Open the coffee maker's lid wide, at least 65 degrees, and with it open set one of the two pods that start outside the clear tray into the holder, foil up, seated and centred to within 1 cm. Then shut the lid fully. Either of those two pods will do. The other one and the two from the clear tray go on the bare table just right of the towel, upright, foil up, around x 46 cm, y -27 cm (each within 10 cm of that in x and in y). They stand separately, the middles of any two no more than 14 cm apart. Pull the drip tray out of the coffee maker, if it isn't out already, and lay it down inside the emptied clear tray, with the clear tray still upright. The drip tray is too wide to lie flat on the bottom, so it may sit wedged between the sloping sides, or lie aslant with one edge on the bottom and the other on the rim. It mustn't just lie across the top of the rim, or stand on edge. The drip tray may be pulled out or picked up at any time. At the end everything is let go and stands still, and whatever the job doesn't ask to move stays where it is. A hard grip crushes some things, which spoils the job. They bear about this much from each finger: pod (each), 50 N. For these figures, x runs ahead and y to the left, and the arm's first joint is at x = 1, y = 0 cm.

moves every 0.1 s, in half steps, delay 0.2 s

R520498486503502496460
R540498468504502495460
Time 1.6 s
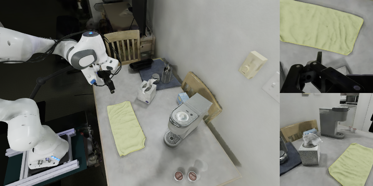C550 R455669393510599496447508585089e361565323

R579496439510504488460
R611494414513504482460
R634492393514504479460
R643492384515504477460
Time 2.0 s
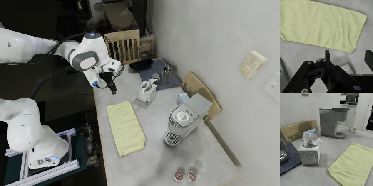C550 R463669388513599500450506586055e362565323

R646492385515504477460
R647494387514504475466
R646494390512502476476
R648494393513502478487
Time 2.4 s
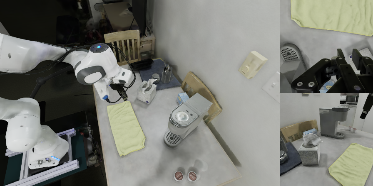C550 R484667370524597508454504589013e366565321

R651492396513502478500
R657490398516504478500
R661490398515504477500
R665492396515504477500
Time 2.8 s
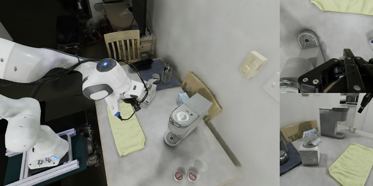C550 R504666353535593514457503590000e375564321

R658492404513502478500
R651492414511502478500
R625494436506502481500
R601494455503500485500
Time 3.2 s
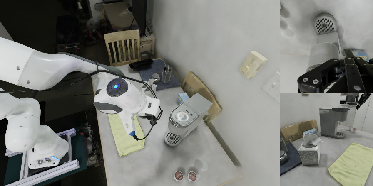C550 R524665336544587521460499592000e387565323

R568496479501500488500
R544494493500498491500
R529492499499498494500
R521492501
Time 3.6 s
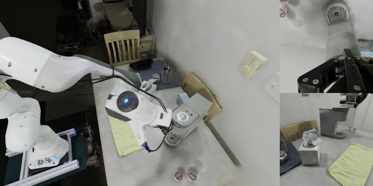C550 R534665331549585522461499592000e395567325

R516492501
R516492501
R513494500
R511498499
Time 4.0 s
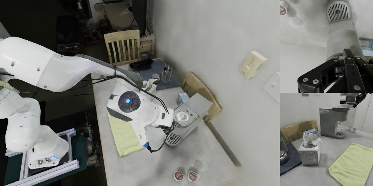C550 R535665331549584522460500592000e396567325

R506500499
hold
hold
hold
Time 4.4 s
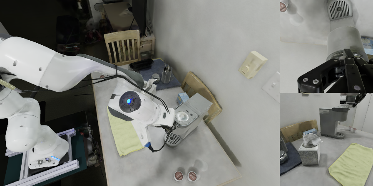C550 R537664331550584522460500592000e397568326

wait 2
R498524501
R498548501
R505576504
R509594509
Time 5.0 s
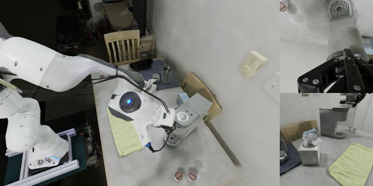C550 R537666331551583522460500592000e399568327

R522584520
R534566532
R535512529
R531466522
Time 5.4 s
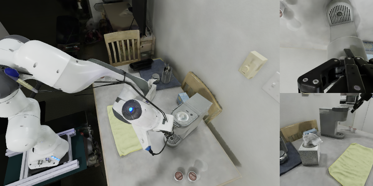C550 R538678333550584522460500592000e405570329

R522418513
R513390507
R512374514
R520360526
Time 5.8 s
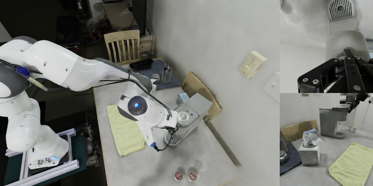C550 R543673335551584520459502591000e407571331

R534358541
R542368551
R552388559
R559408558501500506500
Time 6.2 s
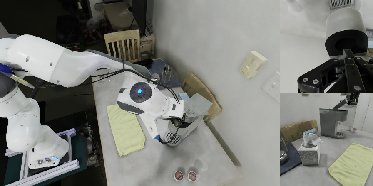C550 R548654338552582522459502591000e403570329

R560432552499502507500
R563450544497502508500
R538472521495504507500
R513484500495504507500
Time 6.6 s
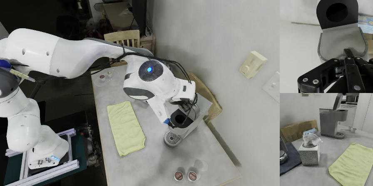C550 R555640347552582525458500591000e405570330

R469490466495504507500
R436488441497504508500
R404508417497504508540
R372532399497504511540
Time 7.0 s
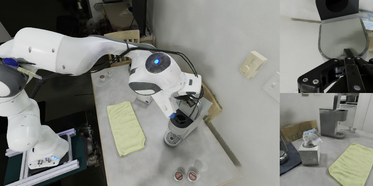C550 R558638347553582523458501591000e405571330

R377570392497502513540
R397598391497502511540
R448626398496502509540
R493644407495502507540
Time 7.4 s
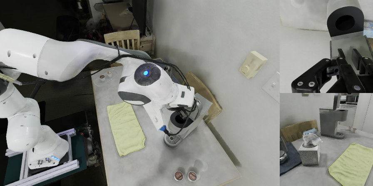C550 R545644331549584521460500592031e400569327

R529654411495502507534
R553660410495502507524
R567662407495502507515
R576658407495504507505
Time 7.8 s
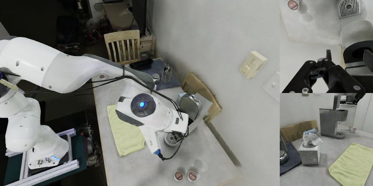C550 R545665318547586520461500592071e407572326

R582656409496504506500
R585656412496502506500
R587654411498502505500
R587654411498502505500
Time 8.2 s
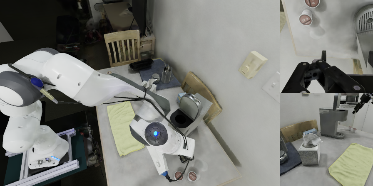C550 R553688305544588517463501593076e425583327

R582646415501502506500
R579638422
R566608440505502504500
R554582457
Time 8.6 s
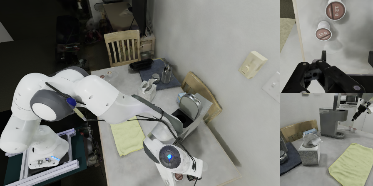C550 R563710291541590513464503593076e440598324

R538544478505500502500
R526518494507500501500
R514500502507500501500
R506494504510500502500
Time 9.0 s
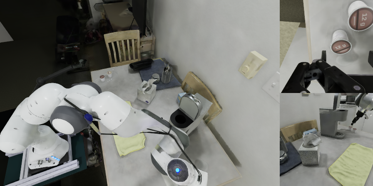C550 R568721286540591511464504593076e447609320

R501496502510500502500
R498498501508502503500
R497500499508502503500
hold
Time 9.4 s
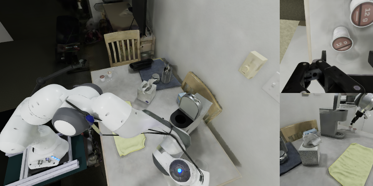C550 R570720286541590513464503593076e448611320

hold
hold
hold
hold
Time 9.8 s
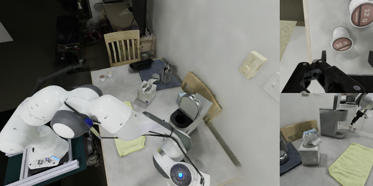C550 R569720286540590516464500593076e447611318

hold
hold
hold
R506522499
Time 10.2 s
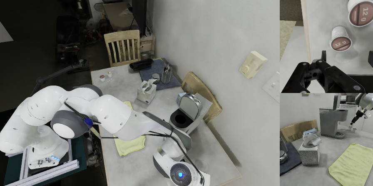C550 R570721286540590516465499594076e448612318

R513542500
R521558503
R529570503
R530564501
R529552496
R525532492
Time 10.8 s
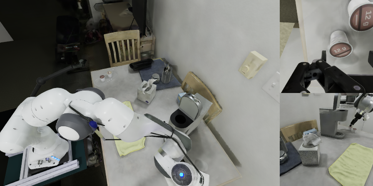C550 R571729288538591516464498593076e450617318

R522514491
R517504489
R513500491
R512500492496502497460
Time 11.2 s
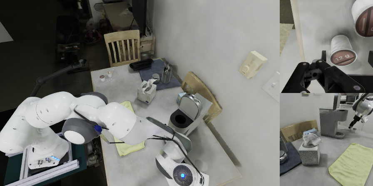C550 R573733288538591516464498593076e452621318

R508502494496502497460
R507504492496500497460
R504504494496500497460
R503504496497500499460
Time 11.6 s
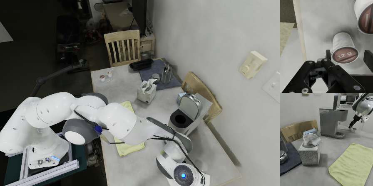C550 R574733288539591516465499593052e452622317

R499504498500500500460
R497502499500500500460
R497502499500500500460
hold
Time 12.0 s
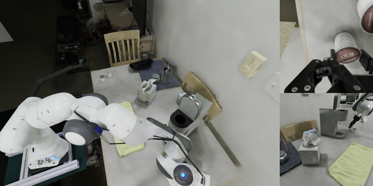C550 R574733287540590515465500594047e452622317

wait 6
R498478501
R496454502
R488406513
R479362524
R456330550501498502490
R431320576
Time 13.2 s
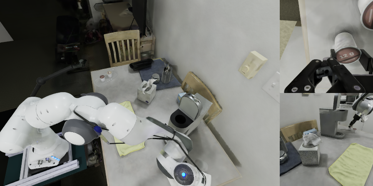C550 R576727287541590514464502593047e450618318

R408324596505498506490
R390334606506498508490
R379344607507498510490
R376348604507498510490
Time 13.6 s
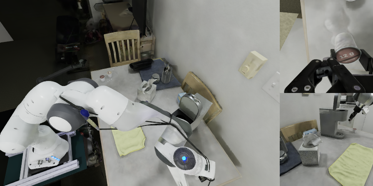C550 R572702297543589513463504593047e442601323

R374350600507498510490
R374350600506498508490
R376350599506498508490
R376352599506498508490
